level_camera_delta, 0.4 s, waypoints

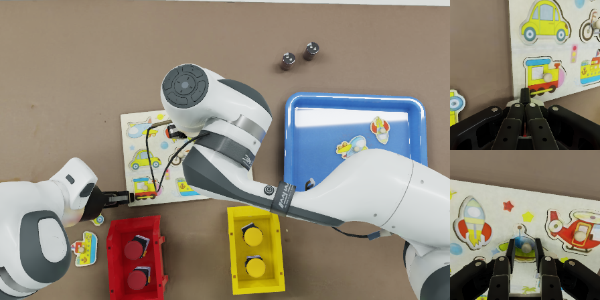R -53 848 161, 0 100 0, 97 0 24, 28. L -218 847 6, 45 89 7, 89 -45 9, 1. Camera 867, 1 99 14, 100 -1 0

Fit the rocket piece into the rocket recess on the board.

R513447501499500499499 L497519497497501503500
